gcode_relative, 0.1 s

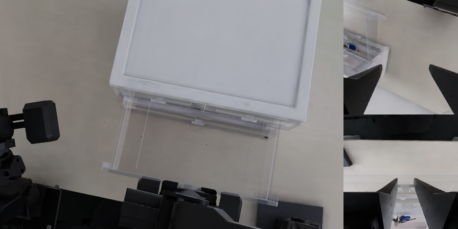R 62 -50 111, 23 -1 -97, 5 100 0, 26. L 142 242 223, 27 -23 -93, -21 94 -29, 86. Camera 68 -18 869, 19 3 -98, 14 -99 0

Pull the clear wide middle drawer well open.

T1 G91 G1 X-2.2 Y0.9 Z0.0 A0.0 B0.2 C0.0 S40.0
